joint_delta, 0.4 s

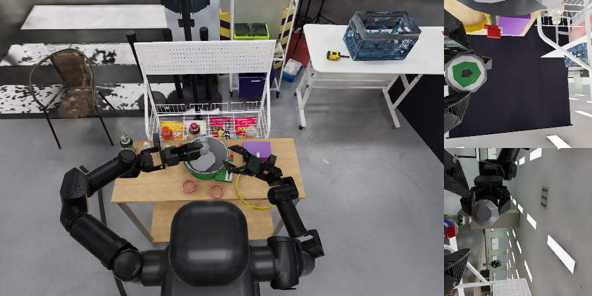R joints -11 -30 17 -94 -46 -3 53, 503 -62 316, 33 90 28, 94 -33 -3, 72. L joints 86 126 65 -92 162 33 -26, 515 38 337, 29 -95 -6, -3 -8 100, 52. Camera -147 -31 1361, 54 -1 -84, -2 -100 1

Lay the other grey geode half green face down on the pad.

R476529511546502465548500 L524521510501513488462490
